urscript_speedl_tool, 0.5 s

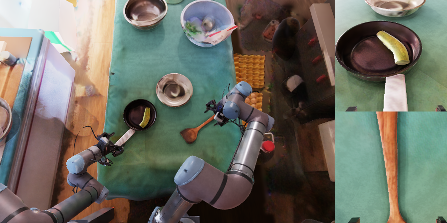R 259 1187 328, -37 90 -24, 52 -2 -86, 88. L -263 1199 209, 48 71 51, 73 0 -68, 88. Camera 1283, 1 95 30, 100 -1 0

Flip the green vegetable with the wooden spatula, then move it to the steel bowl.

speedl(in_tool([0.003, -0.001, 0.004, 0.00, -0.01, -0.02]), a=5) # right
rq_move(0) # right
speedl(in_tool([0.000, 0.000, 0.000, 0.00, 0.00, 0.00]), a=5) # left
rq_move(0) # left
